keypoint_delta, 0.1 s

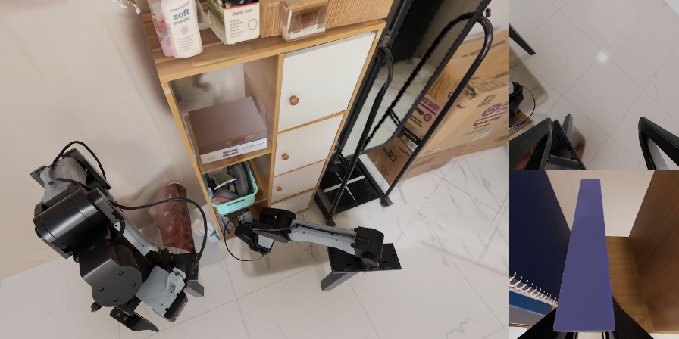R -75 1185 477, -32 48 82, 93 -2 37, 22. L -173 545 49, 37 85 -37, -44 -19 -88, 83. Camera 1392, -1 84 54, 100 2 0

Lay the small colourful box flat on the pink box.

R501471457527484521488486502 L501503500496501497499502506
